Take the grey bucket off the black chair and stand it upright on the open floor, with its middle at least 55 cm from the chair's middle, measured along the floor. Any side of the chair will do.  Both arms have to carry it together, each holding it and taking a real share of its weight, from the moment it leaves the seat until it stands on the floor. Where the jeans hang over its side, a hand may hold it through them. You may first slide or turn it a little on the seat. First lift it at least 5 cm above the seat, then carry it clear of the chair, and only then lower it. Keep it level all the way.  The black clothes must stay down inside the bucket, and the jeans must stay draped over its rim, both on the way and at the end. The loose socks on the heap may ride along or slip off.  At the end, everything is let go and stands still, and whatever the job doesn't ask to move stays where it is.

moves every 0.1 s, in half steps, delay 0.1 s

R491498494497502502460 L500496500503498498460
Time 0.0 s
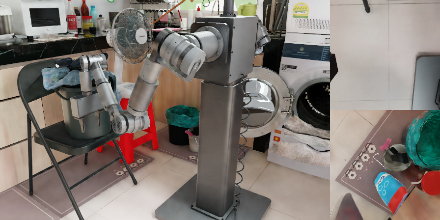C519 R552602720474595516499483599080e614590732 L414630564501600502561498579080e456607523

R477496489494504505460 L499492496506494498460
R470494487494504505477 L496490495506494498471
R471494484494504505493e490484513 L498492497506494498488
R471494484494504505500e494480515 L498490497506492498495
R474492492495504504500 L499490496508492497500e494500485
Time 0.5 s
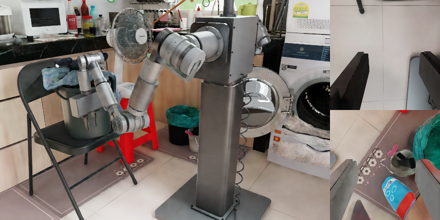C519 R547601716472595512502488599039e611589732 L414629564503600507559493581035e456607523

R472492489494504505500 L499490496508494497500e490498480
R474494489494504505500 L496492491504494499500
R475496486494504505500e491494504 L495492494504494499500
R472494486492504506500e491492504 L498492494506494498500
R473494490494504505500 L498492494508494497500
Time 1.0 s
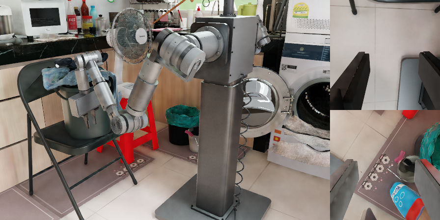C519 R540600713469595508505494600038e607588733 L414626564505599515555485582034e455607521

R473494487494506505500 L498490497508492497500e494500482
R472494486494504505500 L498490497506492498500e492498479
R472494486494504505500 L496492491504494499500
R471494484492504506500 L497492492506494498500
R473494487494504505500 L498492494506494498500
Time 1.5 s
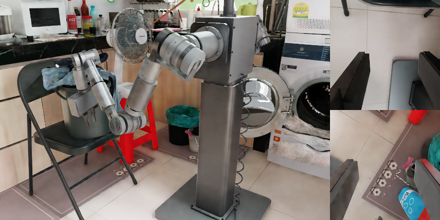C519 R534599709466594504509499600038e602588731 L414623564507597522551478583034e454607519

R473494487492504503500 L498492494506494498500
R472494486494504505500 L498492497508492497500e493500478
R472494486494504505500e488498497 L498492497508492497500e490498473
R472494486492504506500e488498497 L494492489504494499500
R473494487494506505500 L497492492506494498500
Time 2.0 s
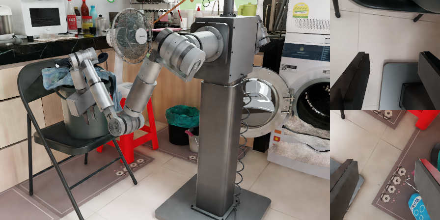C519 R528597707464593500512504599038e598588730 L414621565508595529547471583034e454607517

R472494486492506503500 L499490496508494497500
R471494484492504506500 L499492496505494496500e493498478
R475494486494504505500 L496492495505494496500e490498470
R476494488494504505500 L494494489504494499500
R472494486494504505500 L497492492506492498500
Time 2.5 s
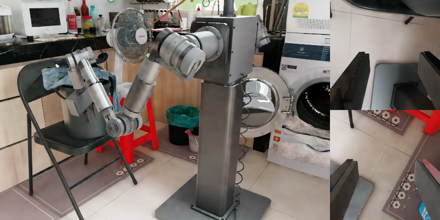C519 R522596703461592496515510598038e594588728 L414618565510593535543464583034e453606513

R474496485492504503500 L499492496506492498500
R471494484491504504500 L498492497506494498500e495500476
R472494486492504506500 L498492497508494497500e492498469
R472494486494504505500 L496492491505494496500
R472494486494504505500e477512475 L497492492505494496500
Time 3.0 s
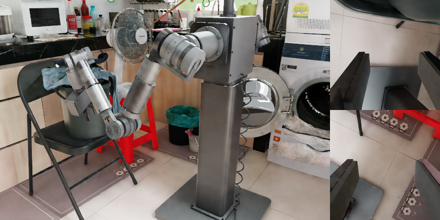C519 R515595699457590492518517597038e590589725 L414616565510590543538457582034e453607510

R475494486494504505500e477512475 L496492495506494498500
R475494483491504504500 L498494497506494498500e499502476
R472494486491504504500 L498492497506492498500e497500472
R472494486494504505500 L496494491505492496500
R472494486494506505500 L496494495505494496500
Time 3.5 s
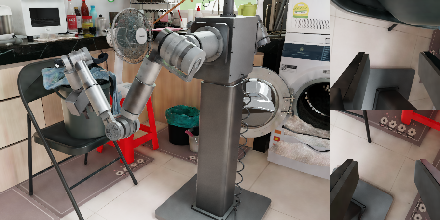C519 R509593696454588489520523595038e586591721 L414613565510587548534451580034e453607507

R472494486492506503500 L496492498506494498500
R474494485492504503500e480512473 L498492497506494498500
R472494486492504506500e480514470 L498492497508494497500e500502480
R475496483492504506500 L499492498506494498500e499500476
R476496485492504503500 L497496492503494498500
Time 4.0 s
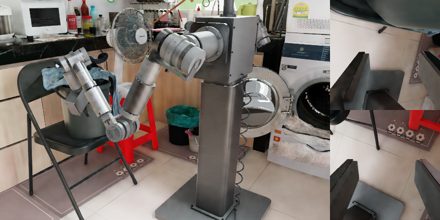C519 R502592692451586486523529593038e581592716 L414611566511583555530445578034e454608506

R473494487492504503500 L496494495505494496500
R472494486494504505500 L496492498506494495500
R472494486494504505500e483510473 L497492500508494497500
R472494486491504504500e481510472 L496492498508492497500
R472494483491504504500 L498492497506494498500
